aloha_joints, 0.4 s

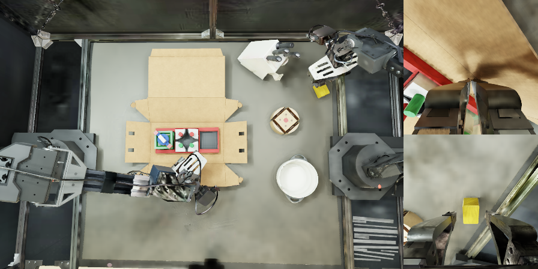R joints -66 3 33 -2 61 3, 259 -350 52, -13 -6 -99, 40 -92 1, 44. L joints -11 24 14 18 65 25, 2 96 17, 28 14 -95, -73 68 -12, 0. Camera 4 4 860, 10 3 -99, 2 -100 -3
[-0.184, 0.425, 0.246, 0.309, 1.142, 0.435, 0.00, -1.153, 0.054, 0.581, -0.035, 1.060, 0.050, 0.67]

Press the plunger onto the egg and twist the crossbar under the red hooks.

[-0.315, 0.453, 0.205, 0.260, 1.166, 0.361, 0.00, -1.153, 0.054, 0.581, -0.035, 1.060, 0.050, 0.68]
